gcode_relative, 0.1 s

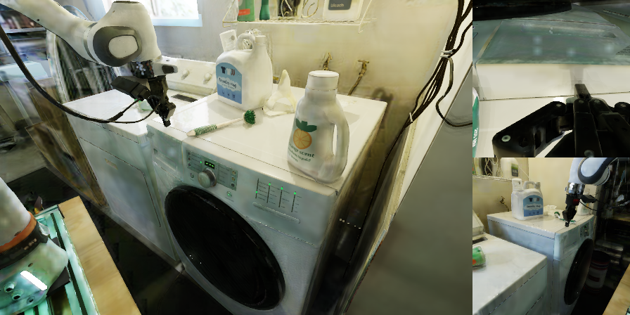R 462 110 23, 11 6 -99, -12 99 4, 0. Camera 162 -583 352, 55 62 -56, 74 -68 -3

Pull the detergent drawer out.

G91 G1 X-0.2 Y0.0 Z-1.4
